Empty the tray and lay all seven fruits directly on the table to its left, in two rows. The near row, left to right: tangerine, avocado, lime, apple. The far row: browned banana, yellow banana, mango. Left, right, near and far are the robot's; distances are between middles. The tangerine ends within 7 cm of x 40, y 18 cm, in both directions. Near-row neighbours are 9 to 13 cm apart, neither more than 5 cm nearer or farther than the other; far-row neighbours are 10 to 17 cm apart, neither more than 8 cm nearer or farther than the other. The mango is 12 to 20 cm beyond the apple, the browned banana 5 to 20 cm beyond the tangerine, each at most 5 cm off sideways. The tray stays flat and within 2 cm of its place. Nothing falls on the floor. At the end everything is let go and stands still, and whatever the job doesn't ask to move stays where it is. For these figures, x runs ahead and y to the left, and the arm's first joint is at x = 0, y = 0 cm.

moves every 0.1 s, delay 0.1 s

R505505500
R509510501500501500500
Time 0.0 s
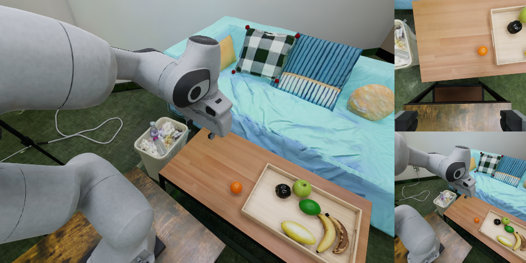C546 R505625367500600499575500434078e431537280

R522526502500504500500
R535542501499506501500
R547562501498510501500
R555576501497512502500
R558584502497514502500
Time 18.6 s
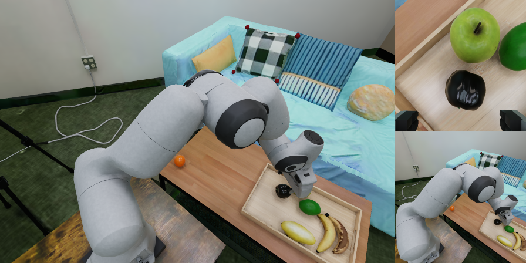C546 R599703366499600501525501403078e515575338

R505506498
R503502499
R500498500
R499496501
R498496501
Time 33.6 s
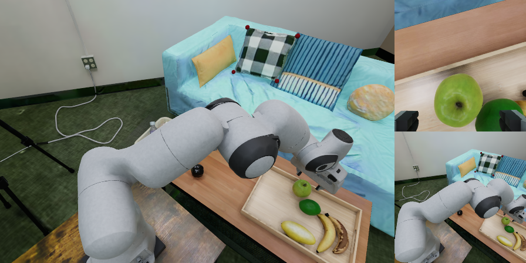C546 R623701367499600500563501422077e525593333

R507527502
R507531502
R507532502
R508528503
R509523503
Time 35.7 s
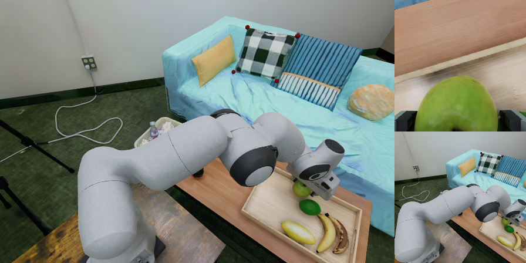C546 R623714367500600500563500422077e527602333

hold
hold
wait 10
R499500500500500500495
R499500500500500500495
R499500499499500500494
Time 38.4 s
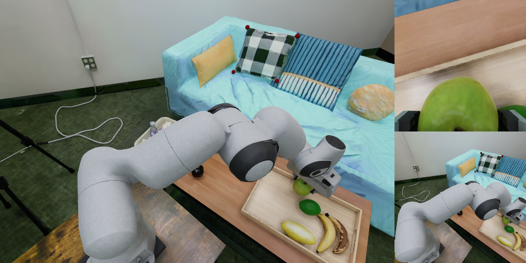C546 R620706367500600500563500422073e524592334

R405469485500511500500
R394479483500514500500
R391486482500515500500
R393489482501517500500
R397492484501517499500
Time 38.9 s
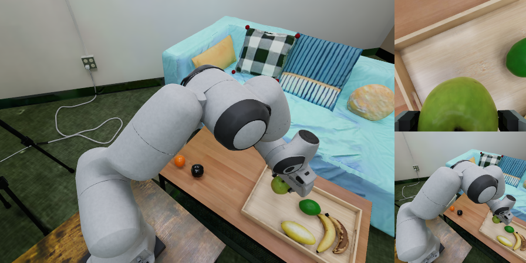C546 R586701363499600498551499414073e512568334

R401493485502517499500
R408501487502515499500
R414508488502513498500
R435518492501510498500
R454526496501508498500
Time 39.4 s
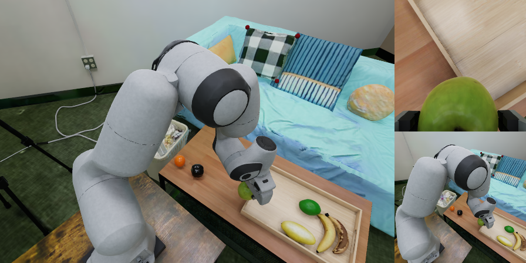C546 R552705357498600498537499407073e503558336

R478526500502505498500
R495527503502504498500
R504524504502503499500
R508521505502503499500
R508515506502503499500
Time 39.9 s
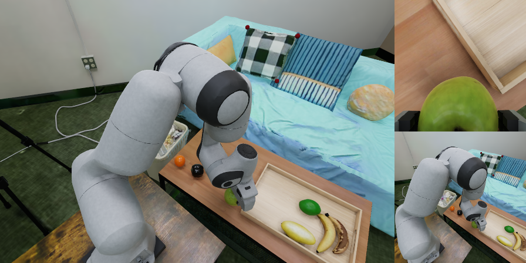C546 R543712355498600498535498406073e503560338

R508510506503503498500
R508508507503503498514
R508506507503503499506
R508506506502503499505
R508506506502503499500
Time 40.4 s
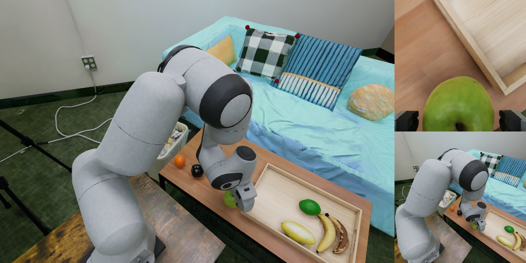C546 R543713355499600498535498406077e505562339

R507506506502503499500
R507506506502503499500
R507506505502502499500
R506506504
R504506502
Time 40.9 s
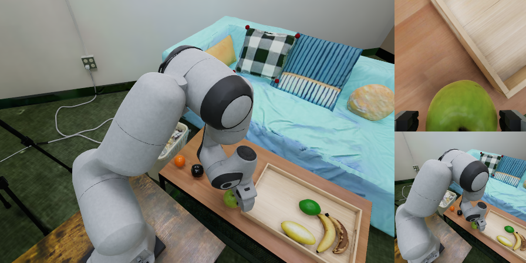C546 R545714356500600500533500406077e505562339

R502504500
hold
hold
R499498501
R499498501
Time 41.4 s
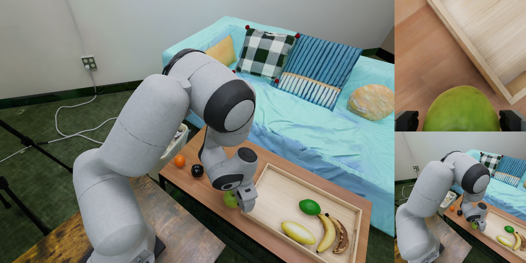C546 R546715356500600500532500405077e507564339

R499498501
R499498501
R499498501
R499498501
R499498501
R499498501
R499498501
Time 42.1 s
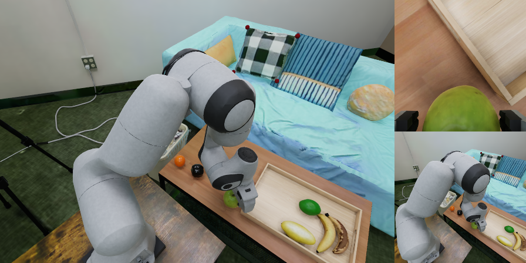C546 R546715357500600500533500406077e506563338

R499498501
R499498501
R499498500
R499498500
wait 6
R499491499
R499483499
R512470496500501501500
R525459493499502501500
R552463487499509501500
R575472483499515500500
R592486483499523500500
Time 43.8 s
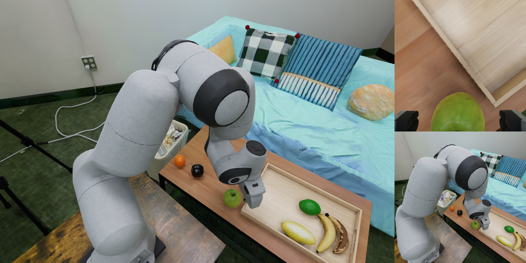C546 R556703356500600501528501404077e503558335

R600499483499529500500
R603509483499533501500
R604517483499535501500
R605523483498535501500
R607525483498534501500
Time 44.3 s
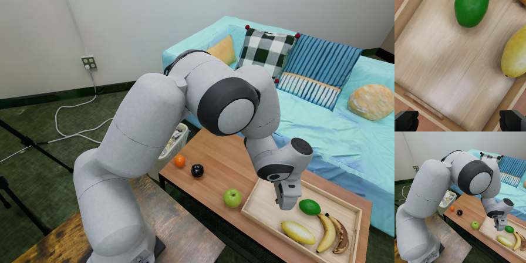C546 R586697352500600502494502400077e508563333

R603525483498530501500
R599525483498526501500
R578526485498519500500
R560526487498514500500
R538524489498509500500
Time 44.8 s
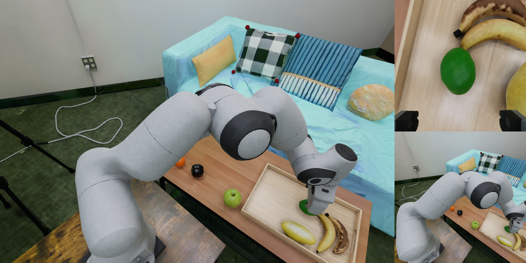C546 R617699348500600502464502407077e520581334

R522519491498506500500
R514514491497504500500
R509511490497504501500
R508509489497504501500
R508509488497503500500
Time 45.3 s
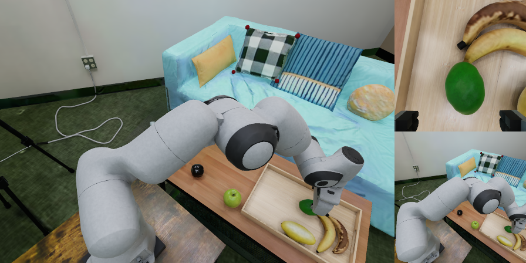C546 R623702349500600502460502409077e524589333

R507510489498502500500
R505509492
R503506495
R502501498
R501498500
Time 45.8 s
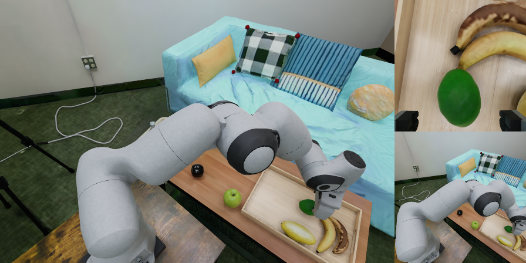C546 R625706346500600501458500409077e525592333

R499496501
R499497500
R498498499
R497498500
R497498500
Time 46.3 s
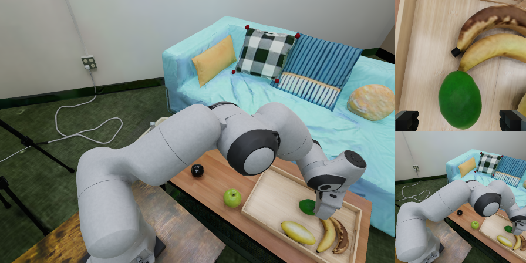C546 R625705346500600500458500409077e525592333

R497498500
R497498500
R497498500
R497498500
R497498500
R497498500
R497499499
R498499499
R498500499
hold
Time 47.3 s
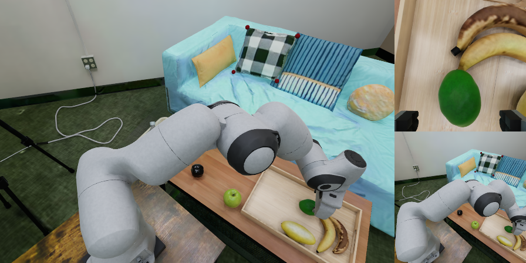C546 R625705346499600500458500409077e525592333

hold
hold
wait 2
R507508501499498499500
R513517502499495499500
R513531502500492499500
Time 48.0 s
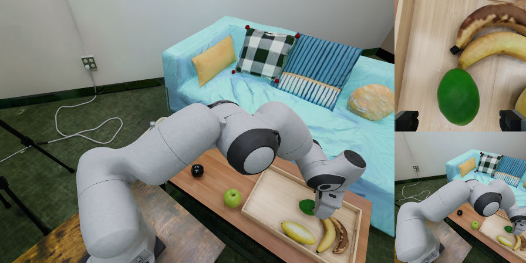C546 R624705346499600500459499409077e525593333

R513544502500489499500
R513548501500491499500
R513547501500493498500
R513537502501495498500
R511528502501496498500
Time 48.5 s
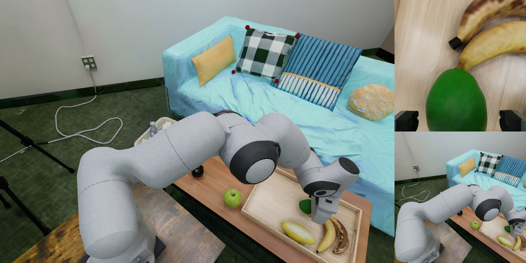C546 R624717346497600499464498407077e527600332

R510516502501497497500
R508509501501497497500
R506505501501497497500
R504504501501497498500
R504505501501497498495
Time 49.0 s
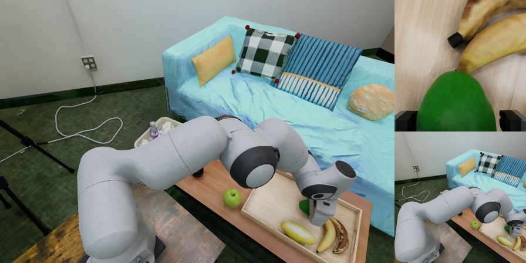C546 R624720346498600499465499406077e528603332

R503505501501497498495
R503505500501497499494
R503505500501497499494
R503505500501497499494
R503505500501498499494
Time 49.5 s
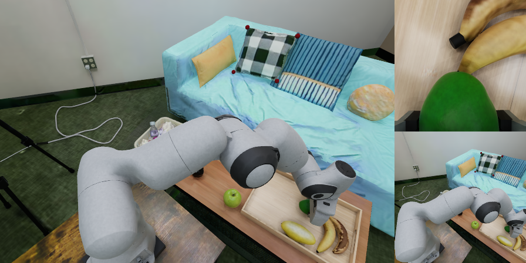C546 R625719346499600500466499406063e528603332

R503505500500499499495
R502505501500500499495
R502504501500500499507
R502503501
R502503501
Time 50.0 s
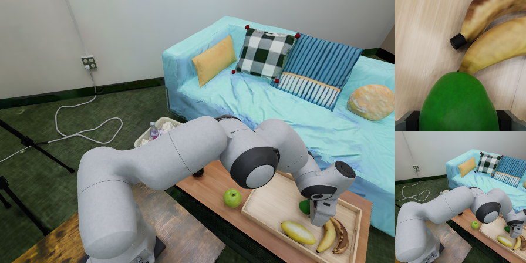C546 R625720346499600500467499406063e528603331

R502503501
R502503501
R502503501
R502503501
R502503501
R502496501
R502489501
R498467502
R493446503
R469434508
R444429513
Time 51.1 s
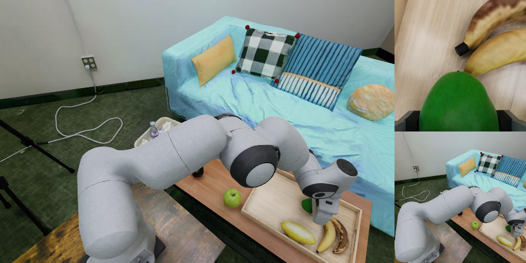C546 R627713347502600500467501405063e525597333

R416442518
R397457520499501503500
R387472519499501503500
R384481516499502503500
R386485515499503503500
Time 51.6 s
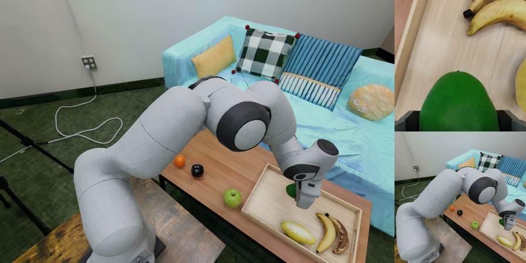C546 R600701357502600501470501404063e514574338

R389485515499504502500
R392484517500504502500
R394484518500504501500
R395484519501503501500
R396484519501503501500
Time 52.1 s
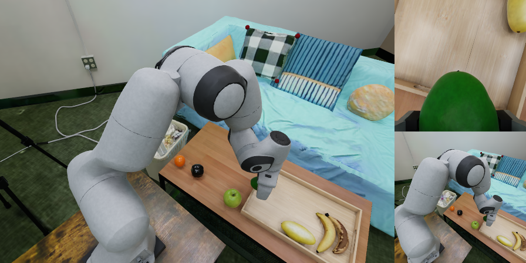C546 R565701365501600500470500405063e500561343

R398490519500503501500
R401496519500503501500
R412514517500503501500
R423531514500503501500
R449540506500503501500
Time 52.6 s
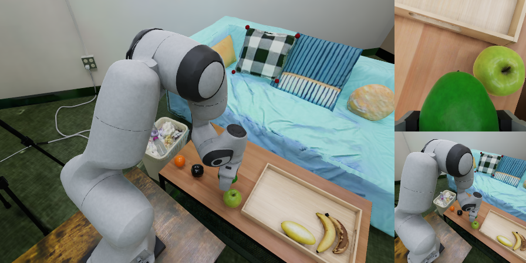C546 R531705374501600501470501405063e491557348

R471547500499503501500
R489543496499504501500
R499537496500504502500
R503526501500504502500
R503517504501503502500
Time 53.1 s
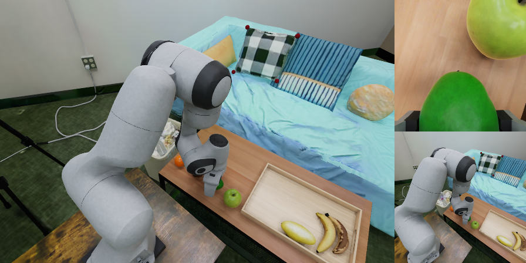C546 R524719373501600499469499405063e495566354

R500508504
R496503503
R495500501501501501516
R496500501501501501516
R496500500500501501511
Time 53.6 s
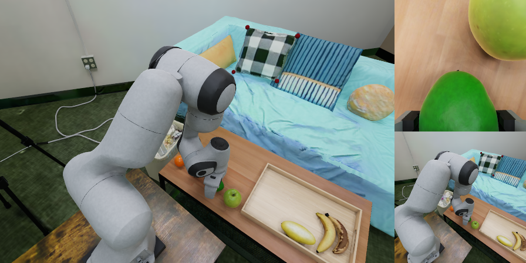C546 R524721373501600500468500405073e498569355

R496500500
R496500499
R496500499
R496500500
R496500500
R497499500
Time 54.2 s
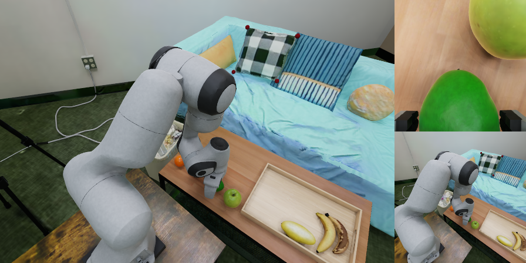C546 R524721374501600500468500405077e498569355

R497499499
R498499499
R498499499
R499499499
hold
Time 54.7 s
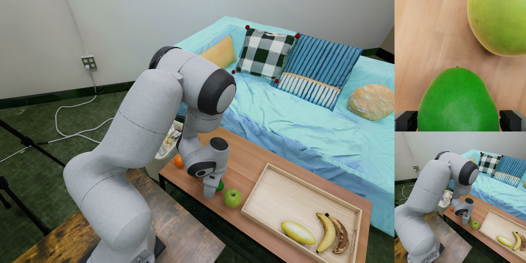C546 R523722373500600500467500406077e498569355

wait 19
R499492499
R500484500
R501461499
R502440499
R520430487498501500500
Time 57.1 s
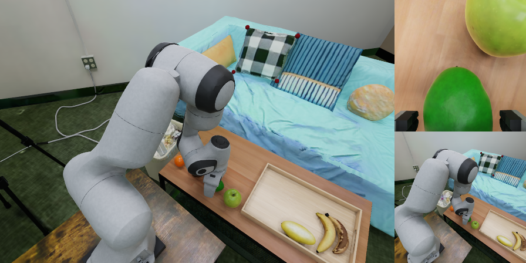C546 R524715373499600500467499406077e495563351

R535426477497503501500
R554443465496505501500
R566462457495506502500
R575484453494507502500
R581499454492506502500
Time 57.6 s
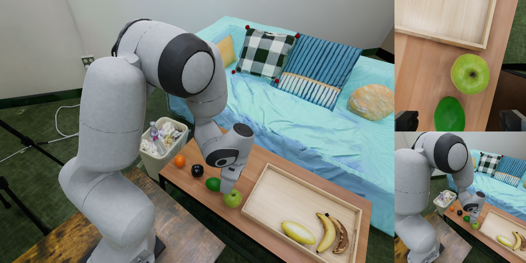C546 R542693359496600495460494408077e487549340

R587507457492505502500
R592511458491505503500
R595515459491504503500
R596517459490504503500
R597520459491503502500
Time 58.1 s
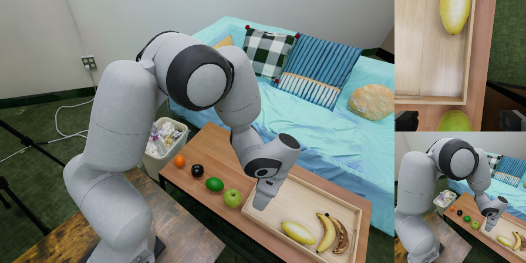C546 R571691340490599488450484415077e497555337

R597522459491502502500
R590531463492501502500
R584539467493500502500
R563543481494498502500
R544545494496496501500
